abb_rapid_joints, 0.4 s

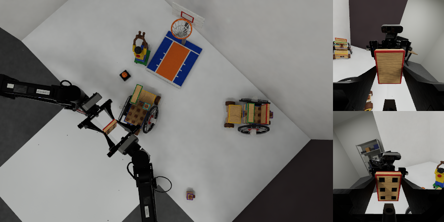R joints 53 49 47 5 -39 15, 109 -1 335, -3 100 4, 96 4 -29, 63. L joints -52 44 40 2 37 -14, 100 14 308, 2 -100 -3, -96 -2 29, 63. Camera 244 -179 1233, 8 7 -99, 71 -70 0
T_ROB_R: MoveAbsJ [52.6,49.3,47.2,4.6,-38.5,15.5], vmax, fine, tool0;
T_ROB_R: g_MoveTo 63.3;
T_ROB_L: MoveAbsJ [-52.4,43.9,39.6,2.2,36.7,-14.0], vmax, fine, tool0;
T_ROB_L: g_MoveTo 63.0;

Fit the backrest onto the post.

T_ROB_R: g_MoveTo 77.9;
T_ROB_L: g_MoveTo 22.2;
